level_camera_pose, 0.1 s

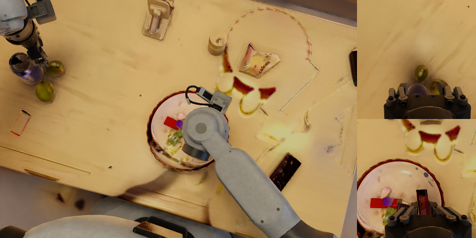R 83 1177 175, 11 99 12, 91 -5 -41, 22. L -355 1124 377, 0 100 0, 35 0 -94, 59. Camera 1266, 0 98 18, 100 0 0
R521794294511599512591495459022 L411781344500600500535500406059

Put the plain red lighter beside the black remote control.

R527794291511599512589495454000 L411781344500600500534500406060
